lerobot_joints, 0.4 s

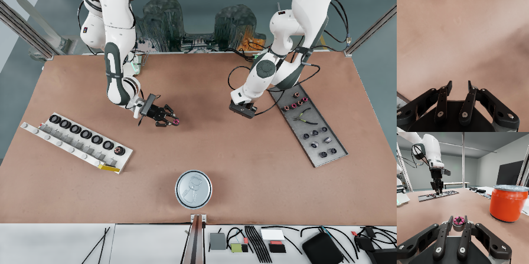R joints 81 33 -52 -140 141 102 -148, 476 -118 157, 35 91 -23, 93 -35 1, 36. L joints -4 5 -31 -137 1 141 -7, 417 245 148, 0 -4 -100, -46 -89 4, 48. Camera 818 25 943, -33 -2 -94, 0 100 -2
{"right_j1.pos": 80.9, "right_j2.pos": 32.6, "right_j3.pos": -52.4, "right_j4.pos": -140.1, "right_j5.pos": 140.6, "right_j6.pos": 102.5, "right_j7.pos": -147.6, "right_grip.pos": 40, "left_j1.pos": -3.5, "left_j2.pos": 5.4, "left_j3.pos": -30.8, "left_j4.pos": -136.5, "left_j5.pos": 1.4, "left_j6.pos": 141.3, "left_j7.pos": -7.3, "left_grip.pos": 54}

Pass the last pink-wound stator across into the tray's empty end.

{"right_j1.pos": 80.4, "right_j2.pos": 42.6, "right_j3.pos": -43.7, "right_j4.pos": -122.6, "right_j5.pos": 142.4, "right_j6.pos": 106.1, "right_j7.pos": -141.8, "right_grip.pos": 0, "left_j1.pos": -17.2, "left_j2.pos": 23.0, "left_j3.pos": -29.7, "left_j4.pos": -108.8, "left_j5.pos": 12.9, "left_j6.pos": 127.3, "left_j7.pos": -38.8, "left_grip.pos": 54}
